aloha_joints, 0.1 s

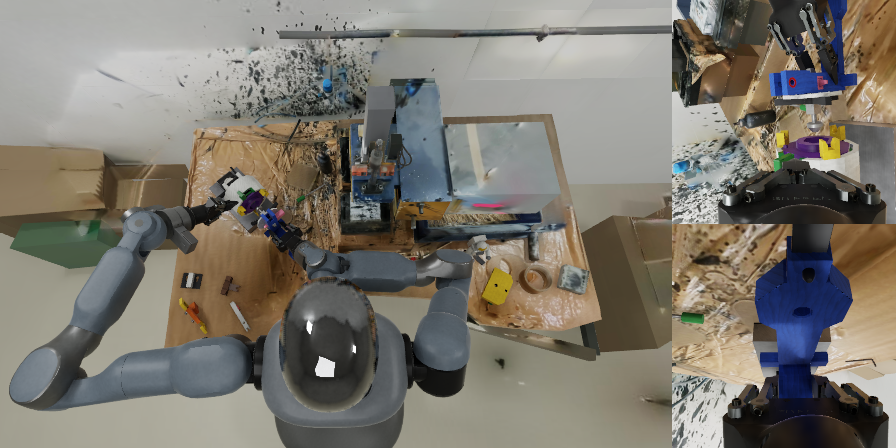R joints -16 70 -55 111 -113 27 -49, 426 198 119, 63 58 -51, -69 73 -2, 34. L joints -43 7 81 -113 13 -30 30, 461 296 234, 54 -54 -65, -40 52 -76, 0. Camera -16 -15 1283, 36 1 -93, -1 -100 -1
[-0.758, 0.115, 1.413, -1.964, 0.236, -0.522, 0.520, 0.00, -0.273, 1.228, -0.958, 1.934, -1.971, 0.464, -0.858, 0.33]

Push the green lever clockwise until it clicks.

[-0.759, 0.104, 1.413, -1.961, 0.238, -0.505, 0.523, 0.00, -0.272, 1.227, -0.960, 1.934, -1.968, 0.462, -0.859, 0.17]
